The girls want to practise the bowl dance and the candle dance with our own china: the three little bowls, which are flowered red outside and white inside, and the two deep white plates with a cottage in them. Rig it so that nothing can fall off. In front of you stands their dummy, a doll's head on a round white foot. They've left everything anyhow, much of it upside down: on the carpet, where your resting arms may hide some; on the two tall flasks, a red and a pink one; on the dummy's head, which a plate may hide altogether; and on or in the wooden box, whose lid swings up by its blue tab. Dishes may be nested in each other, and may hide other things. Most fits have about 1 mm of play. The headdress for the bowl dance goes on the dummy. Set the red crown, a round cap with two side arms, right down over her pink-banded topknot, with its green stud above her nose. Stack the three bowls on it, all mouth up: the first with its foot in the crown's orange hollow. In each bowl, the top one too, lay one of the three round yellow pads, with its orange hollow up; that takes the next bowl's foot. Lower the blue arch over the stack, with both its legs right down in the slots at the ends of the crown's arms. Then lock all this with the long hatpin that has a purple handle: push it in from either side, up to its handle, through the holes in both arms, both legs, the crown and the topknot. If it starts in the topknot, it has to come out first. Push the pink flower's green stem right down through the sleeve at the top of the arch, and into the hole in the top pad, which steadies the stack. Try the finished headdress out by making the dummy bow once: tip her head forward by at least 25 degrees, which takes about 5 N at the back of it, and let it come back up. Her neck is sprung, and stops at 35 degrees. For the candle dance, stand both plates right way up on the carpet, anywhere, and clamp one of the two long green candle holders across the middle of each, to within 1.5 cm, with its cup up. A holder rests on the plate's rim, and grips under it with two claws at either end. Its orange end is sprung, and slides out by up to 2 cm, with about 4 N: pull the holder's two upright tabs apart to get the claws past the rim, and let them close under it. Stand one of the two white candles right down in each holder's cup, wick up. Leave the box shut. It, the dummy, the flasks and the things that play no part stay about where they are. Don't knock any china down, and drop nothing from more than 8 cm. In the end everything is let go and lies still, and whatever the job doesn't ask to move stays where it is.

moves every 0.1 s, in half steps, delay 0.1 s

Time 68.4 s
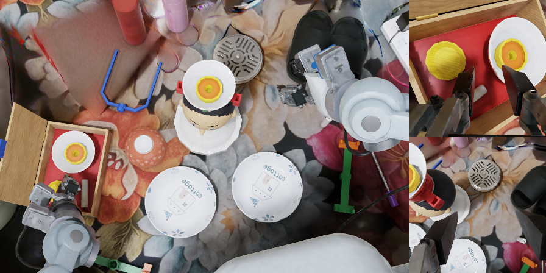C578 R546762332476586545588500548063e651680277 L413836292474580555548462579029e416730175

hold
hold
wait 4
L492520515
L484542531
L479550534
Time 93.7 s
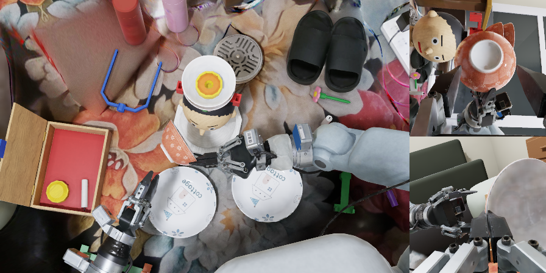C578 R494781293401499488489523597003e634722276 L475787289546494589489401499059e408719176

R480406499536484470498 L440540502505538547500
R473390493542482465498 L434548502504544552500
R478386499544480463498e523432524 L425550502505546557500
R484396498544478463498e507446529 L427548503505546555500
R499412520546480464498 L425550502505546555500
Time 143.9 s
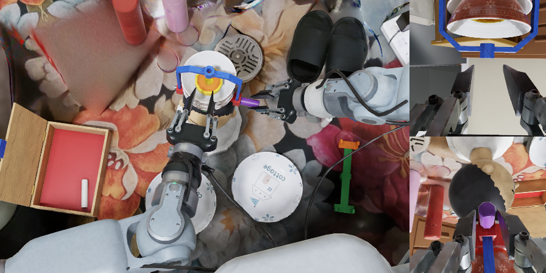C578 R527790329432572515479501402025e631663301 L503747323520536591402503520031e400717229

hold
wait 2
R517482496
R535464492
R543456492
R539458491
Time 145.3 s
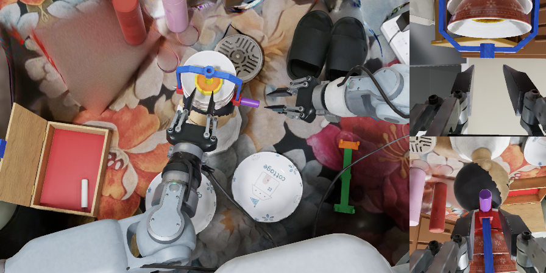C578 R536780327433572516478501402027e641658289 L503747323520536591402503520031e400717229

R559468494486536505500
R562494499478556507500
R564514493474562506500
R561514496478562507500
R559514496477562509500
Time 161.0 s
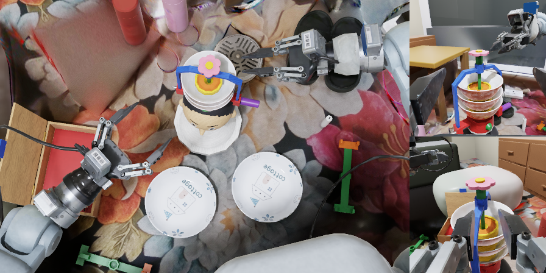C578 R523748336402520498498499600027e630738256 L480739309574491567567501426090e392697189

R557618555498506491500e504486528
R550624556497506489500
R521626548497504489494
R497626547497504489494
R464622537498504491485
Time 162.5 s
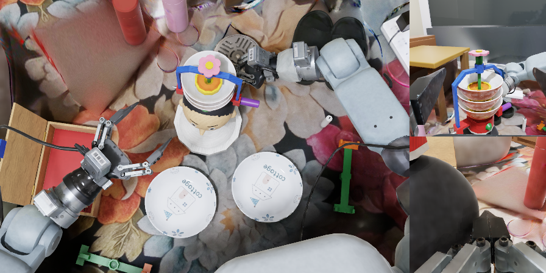C578 R507810353407536504504499600000e605746272 L480739309574491567567501426090e392697189

hold
hold
R498500491
R497498481
R496492476
R495486478
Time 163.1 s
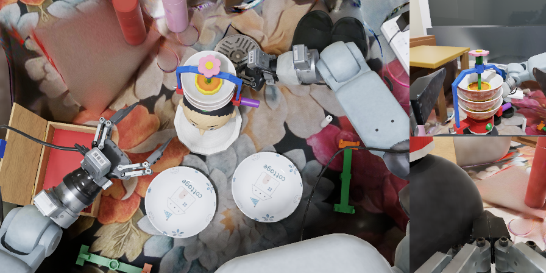C578 R507810351407536505505499600000e606746270 L480739309574491567567501426090e392697189

R490484473
R488484466
R487486462
R487488462
R485490459
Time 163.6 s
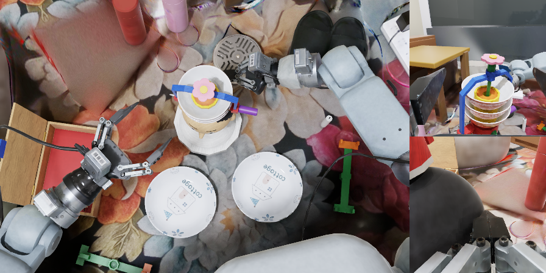C578 R507806348407537507507498600000e610746266 L480739309574491567567501426090e392697189

R486492457
R486492457
R486494455
R486498455
R486500455
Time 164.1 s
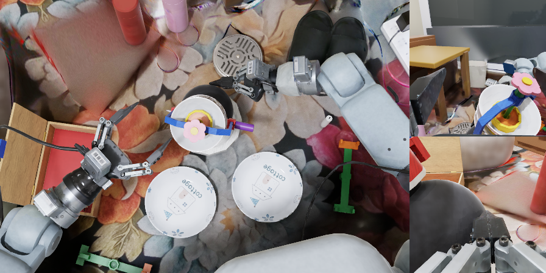C578 R505803343407536507506498600000e614746262 L480739309574491567567501426090e392697189

R488504464
R492506473
R495510480
R496510483
R498510485
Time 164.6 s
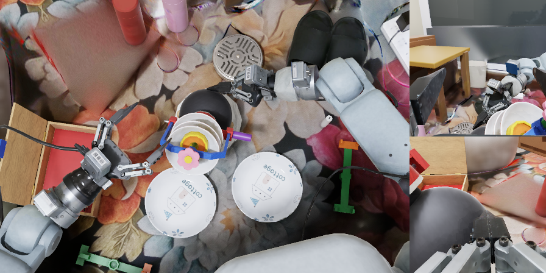C578 R504802340407536506506498600000e615747260 L480739309574491567567501426090e392697189

R498510485
R498510485
R498510485
R498510485
R497510487
R497510487
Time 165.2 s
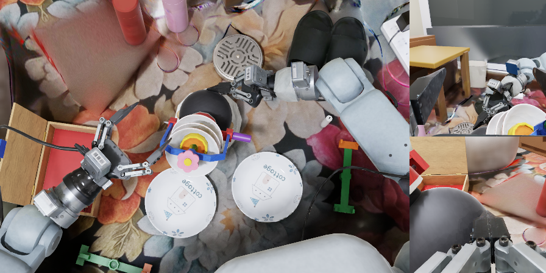C578 R504802339407536506505498600000e615747260 L480739309574491567567501426090e392697189

R499508487
R499508487
R499508487
R498508489
R500510490
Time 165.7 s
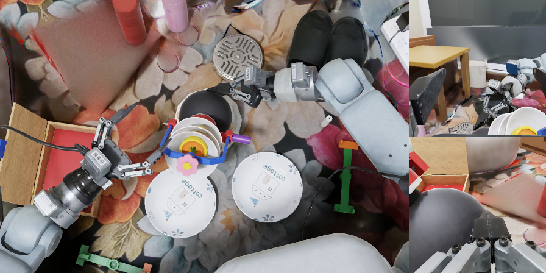C578 R504802339407536505505498600000e614747260 L480739309574491567567501426090e392697189

R500510490
R500508490
R502512500
R505516514
R507518522
R508514527
R507512529
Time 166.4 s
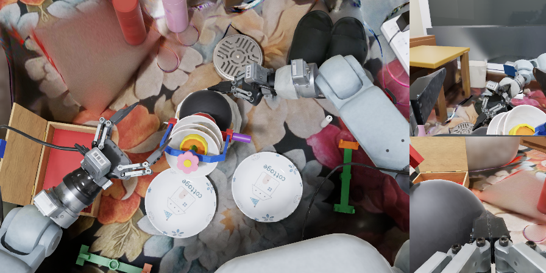C578 R505805341407536504504500600000e613747262 L480739309574491567567501426090e392697189

R506512532
R505512530
R505514530
R505514530
R505516530
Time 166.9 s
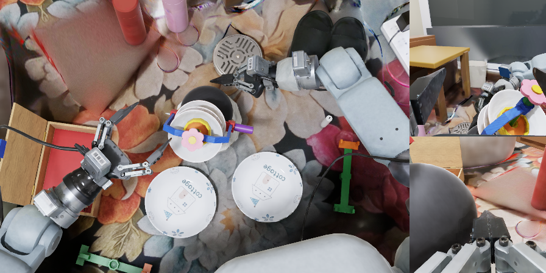C578 R506809347407536504504500600000e609746268 L480739309574491567567501426090e392697189

R517506533
R528496538
R546482538
R559474535
R540482522
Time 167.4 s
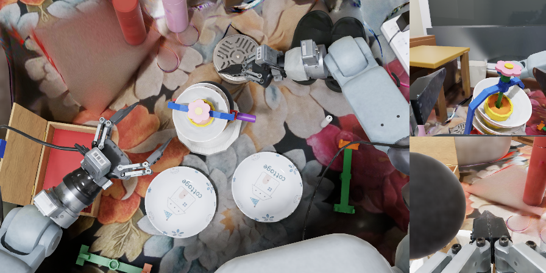C578 R513809353407536503504500600000e607745272 L480739309574491567567501426090e392697189

R511490513
R497494505
R497494505
R499494506
R499494506
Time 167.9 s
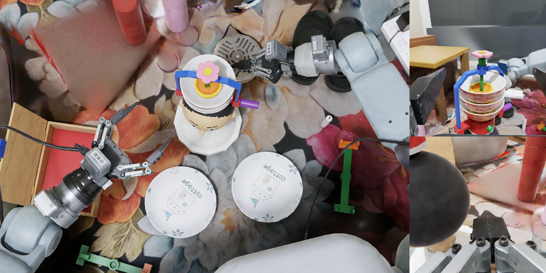C578 R516808355407537504504500600000e609744273 L480739309574491567567501426090e392697189

R499494506
R499496504
hold
hold
hold
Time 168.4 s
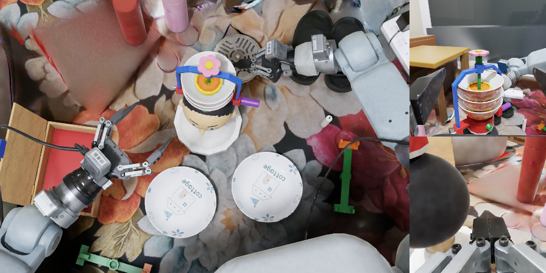C578 R516808355407536504504500600000e610744271 L480739309574491567567501426090e392697189

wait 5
R527498482497520503500
R557496462496538509500
R590508425491552510500
R599502417489562512500
R605504408484564508500
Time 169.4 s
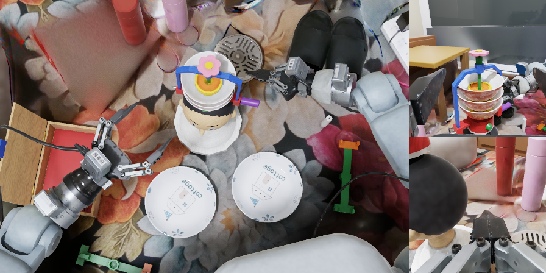C578 R530807349411531533536504593000e622744248 L480739309574491567567501426090e392697189

R603510408478564505500
R600514413471560499500
R599518415464558497500
R595520422461554492500
R593526424457552490500
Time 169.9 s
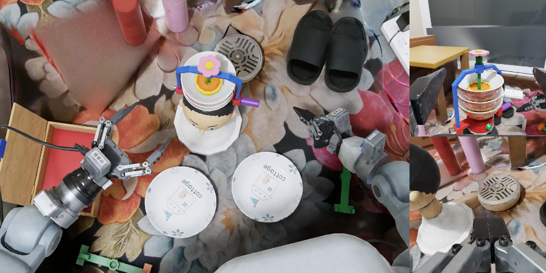C578 R558813329442545568581523554000e630735206 L480739309574491567567501426090e392697189

R590528427455546483514
R589532429452542478510
R583534440450536475521
R578538443449530473514
R576540451447528471526e541510568
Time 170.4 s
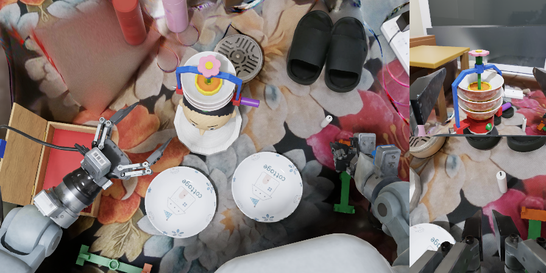C578 R582824310481582554598518507016e626730192 L480739309574491567567501426090e392697189

R573542454447526471520e600488630
R555556470461512474513e578492618
R533566490477504484500e529510581
R514544495491502494500
R509516498
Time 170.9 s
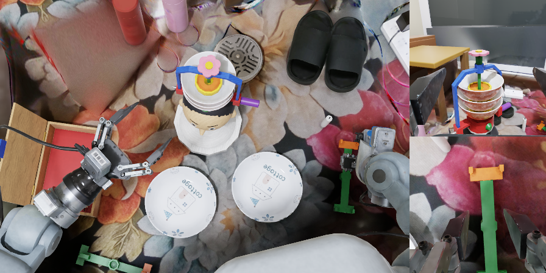C578 R595836303503596527599500488039e635732210 L480739309574491567567501426090e392697189

hold
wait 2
R502526500
R501552502
R503562503e512500542
R503558505e520496552
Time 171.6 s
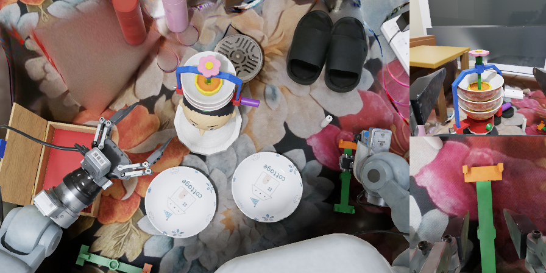C578 R595843304504596527599499487039e635734213 L480739309574491567567501426090e392697189

R508542508
R501530502
R502516500e509494521
R500506500e512490517
R502500500500498500460
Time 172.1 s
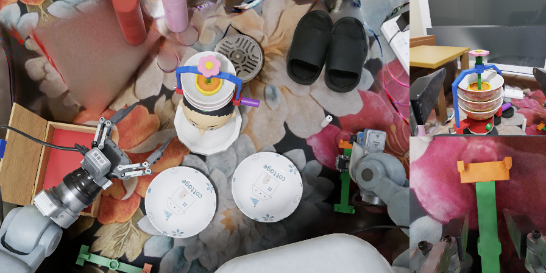C578 R596851305504596527599499487039e637734221 L480739309574491567567501426090e392697189

R500500500500500500460
R500500498500500500472
R500500498500500500481
R498500500500500500481
R498500500500500500481
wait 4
R488470497500500508490 L511530482482504489493
R478440497502500515490 L519560464466510477493
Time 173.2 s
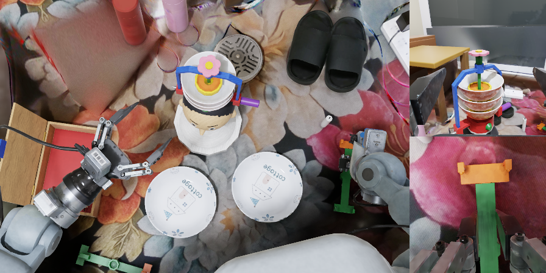C578 R595851305503596526599500487019e639732221 L480739308574491567567498426089e392698189

R446424501512500536490e556430491 L530594444452514468485
R412424499517502556490e556422483 L532612436444514461489
R401424490520500562490 L534618430442516461483e531564483
R394422488521502567490 L534620430442516461488e535570482
R396424487518502568490 L528616437442512461482
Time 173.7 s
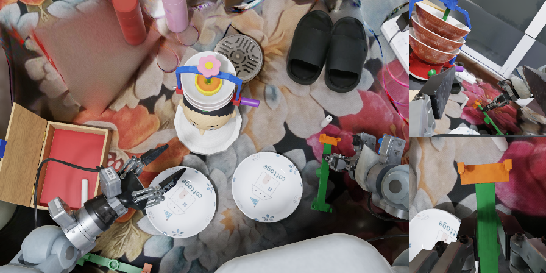C578 R575832305463584539589544489019e648719216 L489764294581495559547446431069e397708187

R398426489518502568490 L531618433442514461487
R403430491518502568490 L532620430442516461482
R401430490518504570490 L531620433442516461488
R399432492518504568490 L532618438444514461481
R399432494518504568490 L536616439443514463486e567580514
